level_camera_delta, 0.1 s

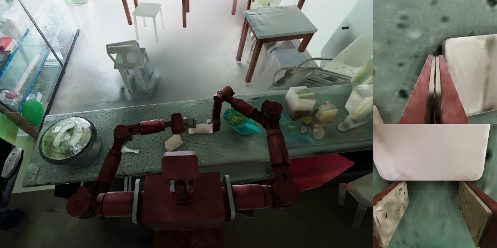R 162 1108 697, 2 100 -1, 3 1 100, 42. L -22 1106 694, 18 92 33, 98 -18 -4, 0. Camera 1124, -2 84 55, 100 2 0

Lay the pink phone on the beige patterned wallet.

R492501500500500502498 L502499500500500500500
